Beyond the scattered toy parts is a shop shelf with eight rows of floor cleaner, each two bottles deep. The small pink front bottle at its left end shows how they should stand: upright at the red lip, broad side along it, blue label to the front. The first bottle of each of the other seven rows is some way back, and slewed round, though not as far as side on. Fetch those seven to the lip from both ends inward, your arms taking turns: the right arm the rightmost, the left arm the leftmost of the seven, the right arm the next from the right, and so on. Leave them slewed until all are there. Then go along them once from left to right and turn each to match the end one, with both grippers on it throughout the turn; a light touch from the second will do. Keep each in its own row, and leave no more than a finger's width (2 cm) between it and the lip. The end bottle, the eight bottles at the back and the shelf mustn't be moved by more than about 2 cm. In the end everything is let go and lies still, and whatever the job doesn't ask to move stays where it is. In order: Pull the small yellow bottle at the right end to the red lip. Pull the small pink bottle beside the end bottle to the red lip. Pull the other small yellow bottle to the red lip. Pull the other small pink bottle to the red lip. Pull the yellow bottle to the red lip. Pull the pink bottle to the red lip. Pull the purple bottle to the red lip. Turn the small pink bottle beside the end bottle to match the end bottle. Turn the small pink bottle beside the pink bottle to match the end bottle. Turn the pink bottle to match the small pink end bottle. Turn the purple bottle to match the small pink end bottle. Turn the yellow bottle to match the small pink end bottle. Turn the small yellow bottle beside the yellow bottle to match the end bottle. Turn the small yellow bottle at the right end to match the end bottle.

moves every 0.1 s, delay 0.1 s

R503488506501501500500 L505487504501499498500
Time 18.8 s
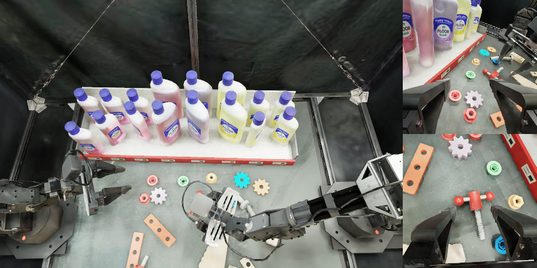C564 R494709295446574540543483589054 L446687310590528533461523589054

R505476511501501501500 L509475508502499497500
R510458521502503502500 L516457517504497496500
R514446528501504503500 L520445525505496497500
R519444532501506502500 L520443535504494502500
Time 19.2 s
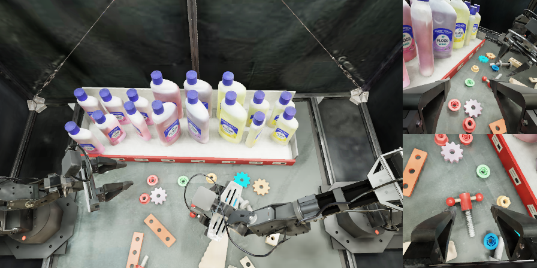C564 R497702300448574543545481587054 L449679313591525534460522589054

R523446534500506502500 L518444542504493507500
R523454530499505501500 L511456542503493511500
R522462527499505501500 L506467538501494512500
R521468524499505500500 L503474536500494513500
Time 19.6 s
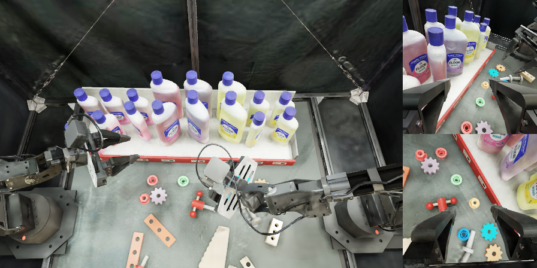C564 R504687310450573546550480584054 L454664324587531540454516587054

R512478515 L501481525501495508500
R513479516499503500500 L497486523501496508500
R516477519498503500500 L494488524500496510500
R521472524498504500500 L492487529498495512500
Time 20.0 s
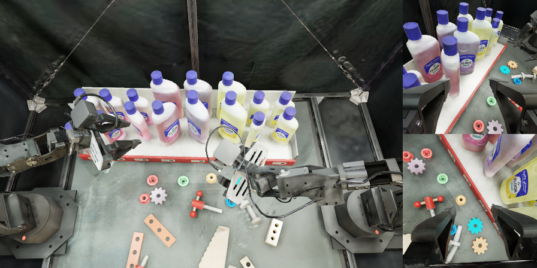C564 R511680317455575548554480582054 L455660332580543543449510585054

R512477517499503501500 L494489521499496508500
R512478517498502501500 L491491519498497507500
R516478519498502500500 L489492520498497509500
R522474526497504501500 L485493524496496511500
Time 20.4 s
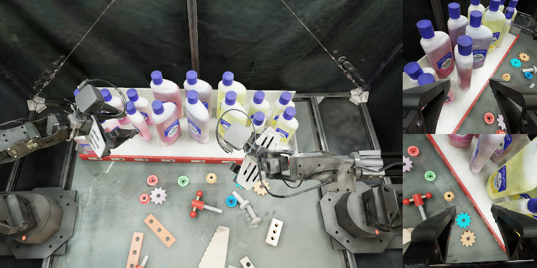C564 R519674325460578548556480580054 L452660339571556544445505583054

R514480518498503502500 L489493517498497507500
R515481516498503501500 L488495515497497507500
R519481518498503500500 L484496514497497509500
R525479524497504500500 L480497518496496511500
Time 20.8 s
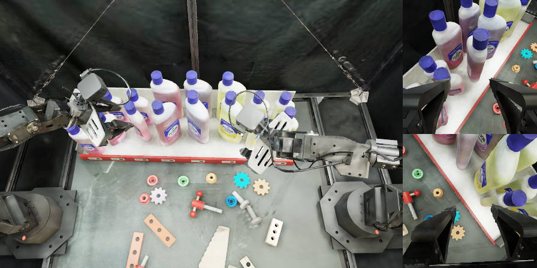C564 R527670332464581547559481579054 L447661344562566542442502582054

R515483518498503501500 L486496513497497507500
R516485516497503500500 L484497511496497507500
R520486518496502499500 L481499510495497508500
R528485524495503499500 L476501511494497510500
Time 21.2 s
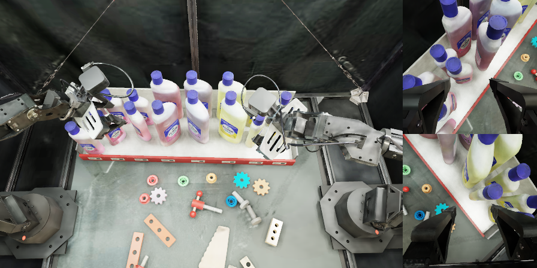C564 R536667338469584544561482577054 L441663347552576539440500580054

R518487518497503501500 L483498509497497506500
R519490516495502501500 L483498507496497506500
R520491515494500500500 L481499505495498507500
R525492518493502500500 L479499505494498508500
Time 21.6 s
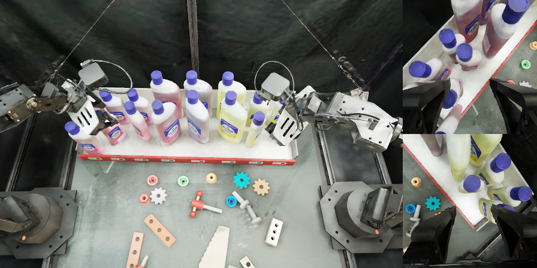C564 R545666344473588539563486577054 L435665348543584534438499579054

R520492516494502500500 L481498505495497506500
R514494512494500501500 L483498504496497505500
R510495509495499501500 L485498503496498505500
R507497508495498502500 L486497502497498504500
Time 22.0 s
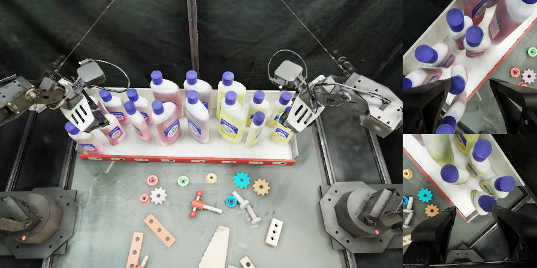C564 R553666348476592531564491577054 L429667348534590528437500578054

R505498507495498502500 L489496502498499503500
R503497507496498502500 L490495503498499502500
R502498507497499501500 L491495503498498502500
R502498507498498501500 L491496503
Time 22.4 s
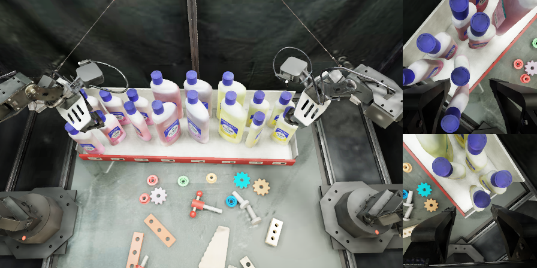C564 R557667350475594525562496578054 L425669348529593523437500577054

R502497507498498502500 L492496503499498501500
R501496507498499502500 L493495503
R498496505 L495495502
R496495504 L498494503
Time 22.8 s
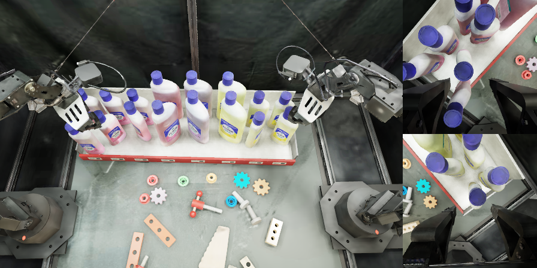C564 R559668350475595521562499579054 L423669348527594521436501577054

R495495505 L499493503
R495495505 L499493503
R495494505 L499494503
R496497503 L499495503
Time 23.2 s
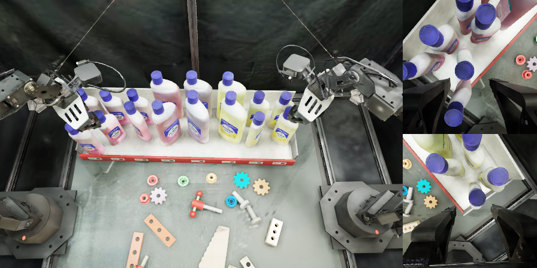C564 R559667351475595521561499579054 L422669348526594521436501576054

R498498502 L499495502
R498499501 L500496501
L500497501
hold
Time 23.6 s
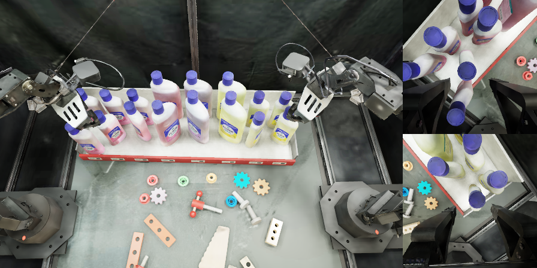C564 R558667351474594521561499579054 L422668349527594522435500576054

hold
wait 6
R501509502
R501516504
R501520504
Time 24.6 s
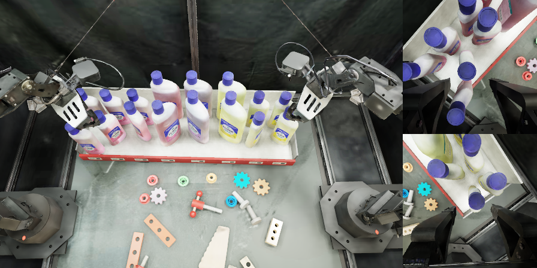C564 R558667352473594522561499579054 L422668348527594523435500576054

R503517501
R502516499
R501515498
R501516499
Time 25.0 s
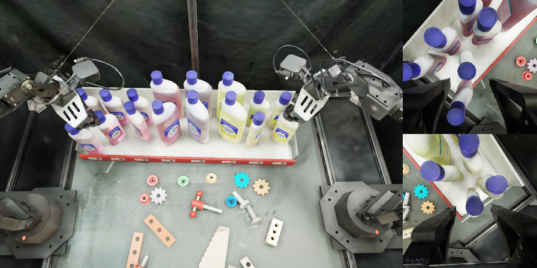C564 R557670354473594523561499579054 L422668348527594523435500576054

R501515498
R501515498
R501515498
R501514497
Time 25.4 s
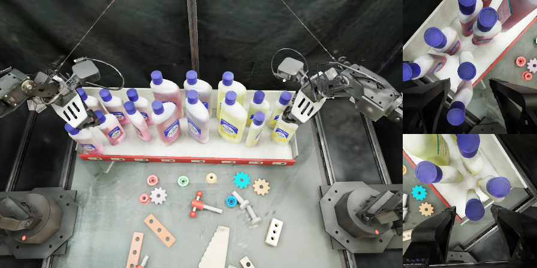C564 R557674354473594523561499579054 L422668348527594523435500576054

R502512496
R502509496
R503507497
R502506496
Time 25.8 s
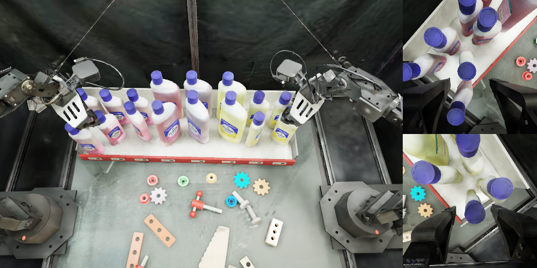C564 R557676355473594523561499579054 L422668348527594523435500576054

R503506497
R502506497
R502505497
R501503498
hold
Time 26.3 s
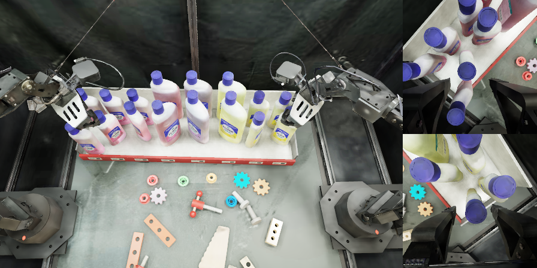C564 R557677354474594521561499579054 L422668348527594523435500576054

hold
hold
R500500500500501500460
R500500500500501500460
R501500500500501500460
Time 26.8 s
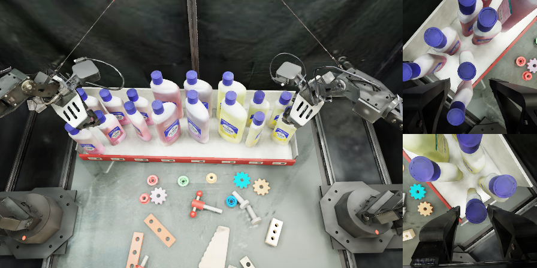C564 R557677354474594521561499579041 L422668348527594523435500576054

R501500500500501500470
R501500500500501500470
R500500500500500500470
R500496499 L502505500499500501500
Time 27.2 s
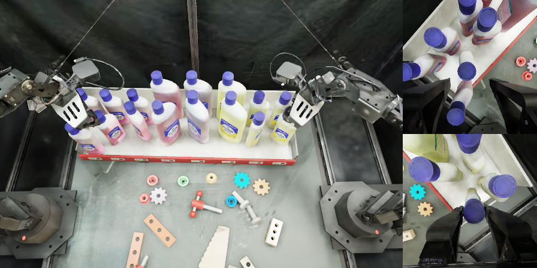C564 R557677354474594521562499579030 L422668348527594523435500576054

R500491499 L505509500
R498489487 L506514501500501501500
R496488479 L507516500
R494488478 L505515499
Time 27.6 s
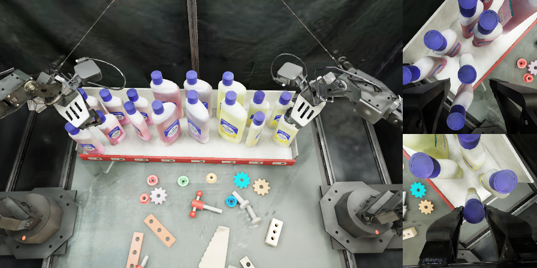C564 R558676352475595521563500578030 L423669350527593524435500576054

R494493480 L503515498
R496496482 L502514498
R496496484 L502514497
R497496489 L502511497
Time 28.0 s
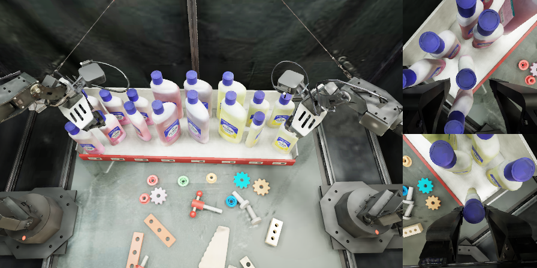C564 R557675345475595521562499578030 L424672350528593524435499576054

R498498494 L501512497
R498499498 L502514497
R498498499 L501514497
R497500499 L501513497
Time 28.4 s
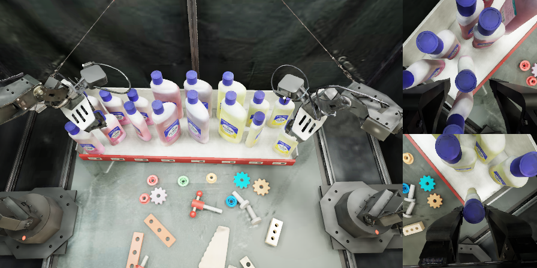C564 R557676343475595521562499578030 L425674350527593524435499576054

R498502499 L501513497
R498504499 L501513498
R497502500 L501512497
R497501500 L501510496
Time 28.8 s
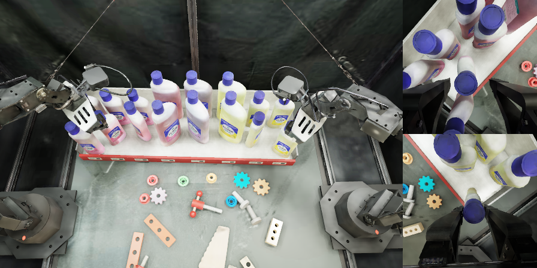C564 R557677343474594521562499578030 L425676351527593524435499576054

R497501500 L501508496
R498502499 L501508496
R498501499 L500507496
R498501499 L501507496
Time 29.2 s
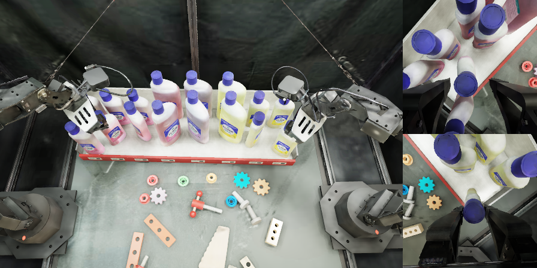C564 R557677343474594522562499578030 L425677351527593524435499576054

R498501499 L500505498
R498501499 L500503498
L500502499
hold
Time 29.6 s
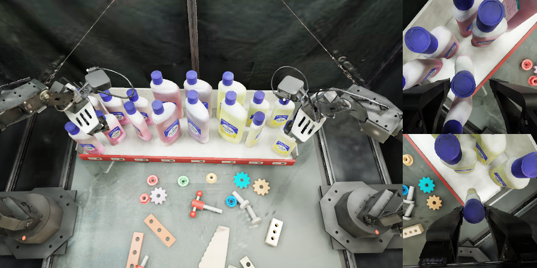C564 R557677343474594522562499578030 L425678350527594523436500577054

hold
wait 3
R499501499500500500524 L500500500499500500460
R500501499499500500524 L500499500500500500460
R501500500500500499521 L500499500500501500460
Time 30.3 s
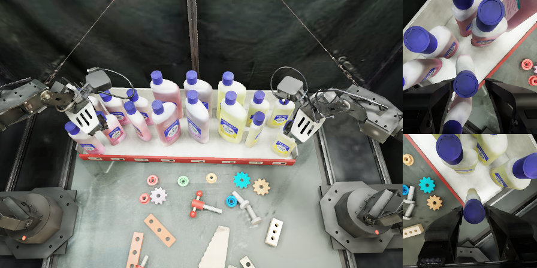C564 R556678343474594521562499579041 L425678350526594522436500577035

R503498501 L500499500500500500471
R502498502 L499499500500500500471
R501498502 L499499500500500500471
R500498501 L499499500
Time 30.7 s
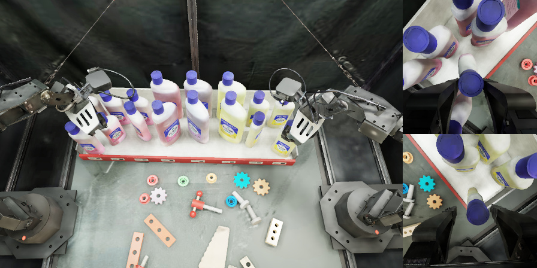C564 R556678342475594521561499579052 L425678350526594522436500577029

R501487500 L500495500
R501477499 L500490500
R496472501 L503488493
R491474503 L506488486
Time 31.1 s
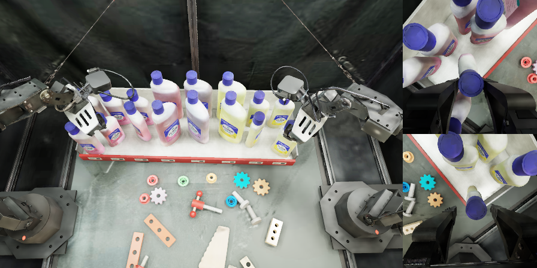C564 R557675342475595521562499579052 L424678349525595520436501577029

R478481508 L508489484502501498490
R470488511 L506493484502501498490
R474493509 L503497490
R477495509 L501500495
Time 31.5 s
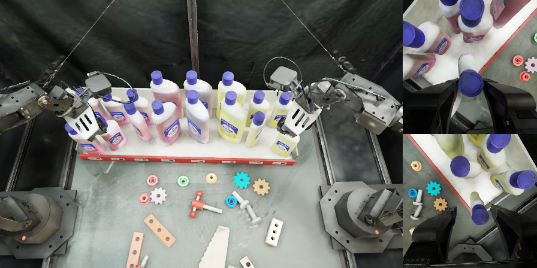C564 R550669344475595521562499579052 L427676344526594521436501577029

R479495509 L501501498
R480496509 L500500499
R486496506
R488496506 L501500500
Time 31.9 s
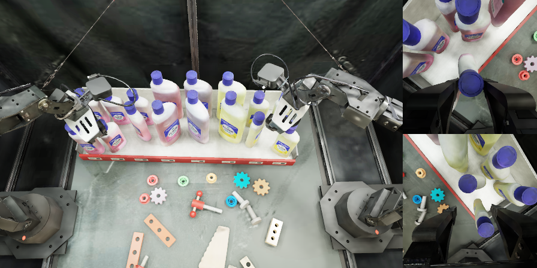C564 R544669346475595521562499579052 L427677343526594521436501577029

R488496506 L501502501
R488496505 L501502500
R488496505 L501502500
R489495505 L501502501
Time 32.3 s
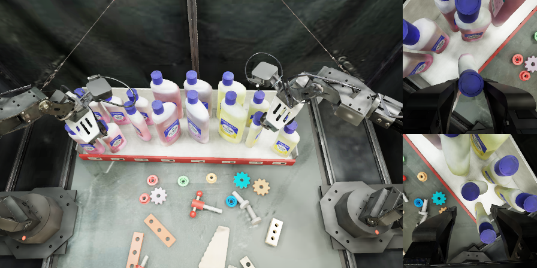C564 R541669347475595521562499579052 L427678343526594521436501577029

R489495505 L501502501
R490496505 L501502501
R493496504
R495496503
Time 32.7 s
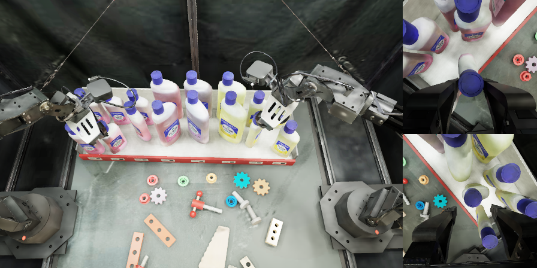C564 R538669348476595521562499579052 L427678343526594521436501577029

R496495502
R496495502
R498497501
R499498500
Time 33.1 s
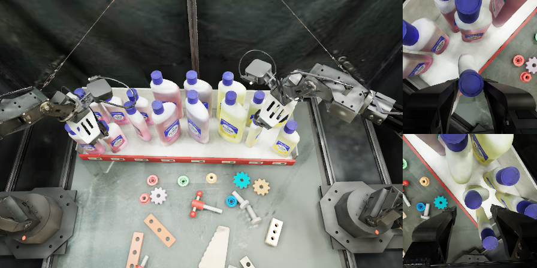C564 R537669349475594521562499579052 L427678343527594522436501577029

hold
hold
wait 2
L500500499500500500525
L500501499500500500525
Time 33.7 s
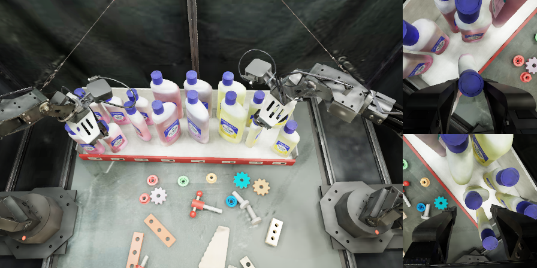C564 R537668349475594521562499579052 L427678343527594522436500577029

L500500499500500500521
hold
hold
hold
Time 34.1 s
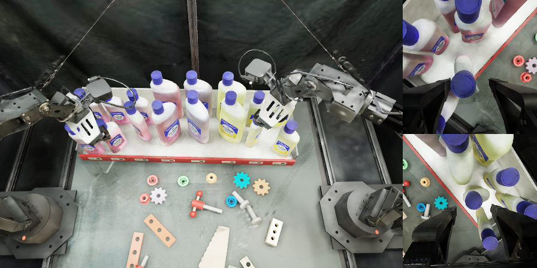C564 R537668349475594521562499579052 L427678343527594522436500577052

hold
R500505501 L499489500
R499509502 L498479499500499500500
R499513502500499500500 L503473503501497500500
R500518501 L509474506501497499500
R500520501 L520482514501496499500
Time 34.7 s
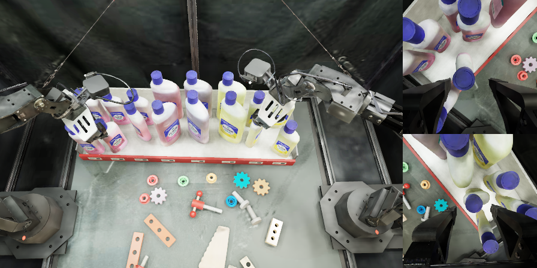C564 R536669349473594523562499579052 L427673343526594522434500575053

R501520500 L528489521500495500500
R501517499 L527494519500496500500
R502515499 L524497518501497500500
R502513499 L522497516501497500500
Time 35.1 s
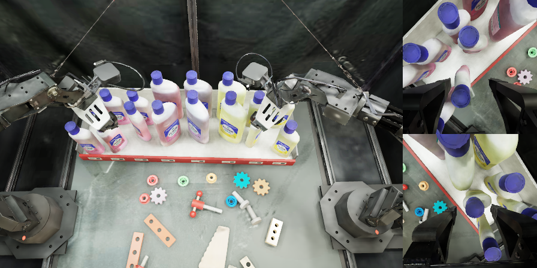C564 R535673350473594523562499579052 L434670348525594523430501572053

R503512499 L520497515501497500500
R503512499 L517496513
R503511499 L513497511501498499500
R503511499 L511497509
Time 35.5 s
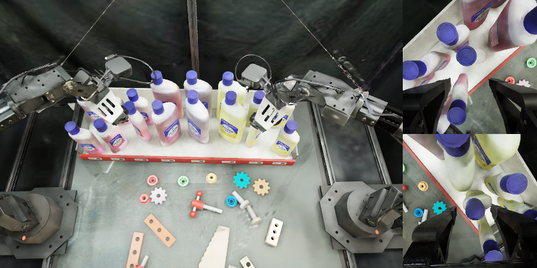C564 R535674350473594523562499579052 L440670351523594524428500570053

R503511499 L511497509
R503510499 L511496508
R503510499 L510497508501499499500
R503510499 L510496508
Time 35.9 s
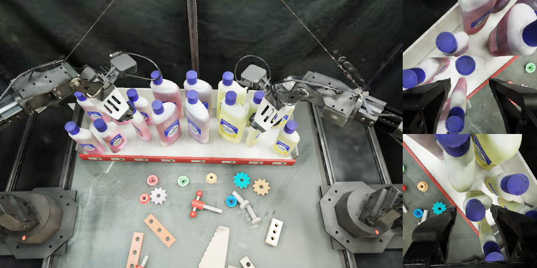C564 R535675350473594523561499579052 L443670354523594524427501568053

R503509499 L508496506
R504509499 L506496504
R504508498 L503497503
R503506499 L503496503
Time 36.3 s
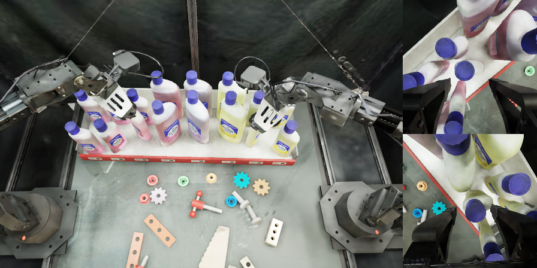C564 R535676350473594522561499579052 L444670355523594524426501568053

R502504500 L503496503
R501502501 L503496503
L502497502
L501499501
